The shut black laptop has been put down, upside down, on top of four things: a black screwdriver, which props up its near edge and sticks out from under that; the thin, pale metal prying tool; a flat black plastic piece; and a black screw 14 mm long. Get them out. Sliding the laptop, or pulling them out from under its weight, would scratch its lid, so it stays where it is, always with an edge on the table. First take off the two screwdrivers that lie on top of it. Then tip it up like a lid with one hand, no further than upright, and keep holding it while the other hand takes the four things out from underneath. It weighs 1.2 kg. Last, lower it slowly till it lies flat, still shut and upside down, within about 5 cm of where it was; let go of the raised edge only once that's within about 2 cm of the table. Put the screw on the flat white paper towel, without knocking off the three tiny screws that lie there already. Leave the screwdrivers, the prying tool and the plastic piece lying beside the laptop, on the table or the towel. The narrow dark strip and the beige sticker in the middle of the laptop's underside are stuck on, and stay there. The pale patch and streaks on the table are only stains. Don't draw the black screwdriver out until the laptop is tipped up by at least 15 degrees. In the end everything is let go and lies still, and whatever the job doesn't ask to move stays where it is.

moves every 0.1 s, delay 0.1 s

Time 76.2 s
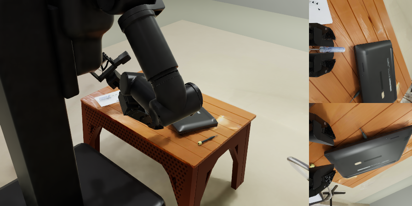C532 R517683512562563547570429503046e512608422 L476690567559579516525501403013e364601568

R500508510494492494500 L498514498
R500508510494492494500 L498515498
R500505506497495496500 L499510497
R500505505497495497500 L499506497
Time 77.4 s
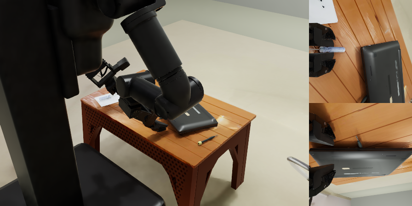C532 R517688519562560551556421525046e515611434 L475697567559579516525501403013e365602566

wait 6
R505507503 L500500499500500500518
R511513505 L500500500500500499518
R514510506 L500498500500500499515
R512505505 L499498501501500500507
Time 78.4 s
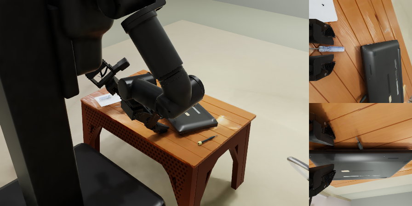C532 R520692520561561551557422526046e516611435 L476697566560578515525500403028e364602566

R509501503 L498491501
R506500502 L497486501
R504500501 L498485501
R502500501 L498488502
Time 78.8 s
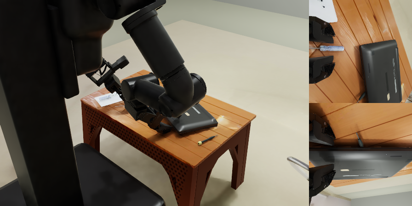C532 R522692521561560551556421525046e518610436 L475693566560578516525501403030e363601567

R502500500 L499491501
R502500500 L498492502
R502500500 L498492502
R502500500 L498492502
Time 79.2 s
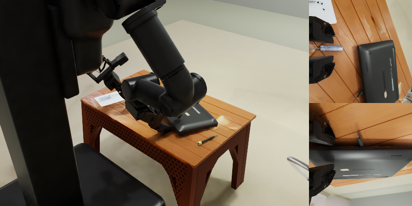C532 R523692521561560551556421525046e518610437 L474689565560578516524501403030e362600568

R502500500 L499492502
L499495502
L500498502
L499499502
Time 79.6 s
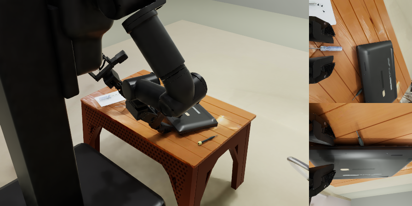C532 R523692522562560551556421525046e518610437 L474688566560578516524501403030e361599568

L499499502
L500499502
L500499502
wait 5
R499500500500500500494
R498499499500500500494
R497498499500500500488
R497496499501500500488
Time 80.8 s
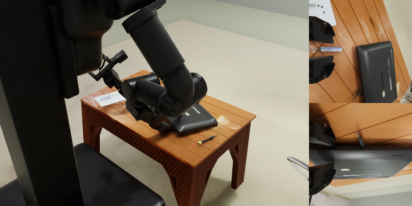C532 R523692521562560551556421526040e518610436 L474687566560578516525501403030e361599568

R498490500501500500488
R499486501501500500488
R500480503501500500488
R501477503501501500488
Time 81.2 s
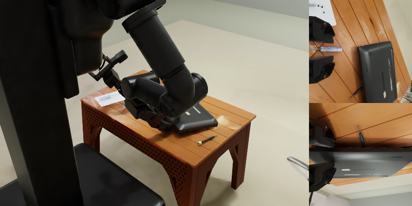C532 R522689520561561550556422526033e519609435 L474687566560578516525501403030e361599568

R503474504502501500488
R504473505502500500488
R507471507502500499488
R509469508502500499488
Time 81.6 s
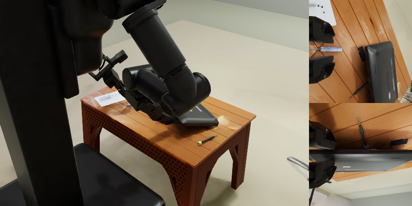C532 R523680520561561550557422527025e521608434 L474687566560578516525501403030e361599568

R513469510501500501488
R515470511500500502488
R518469512500501504489
R520469513500501506489
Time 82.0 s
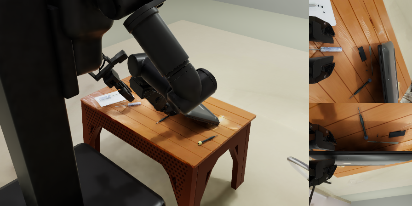C532 R527671521557567548561426529020e527604436 L474687566560578516525501403030e361599568

R526469516499500507494
R528470517498500508494
R529471518498501509494
R529473519498501510504
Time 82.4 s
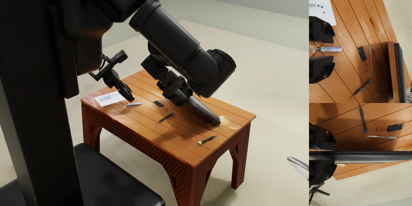C532 R535663525546578543572439534019e540592441 L474687566560578516525501403030e361599568

R528476518498500510500e532456511
R528478517498500509500e529454510
R527482515497500508500
R525485514497501507500
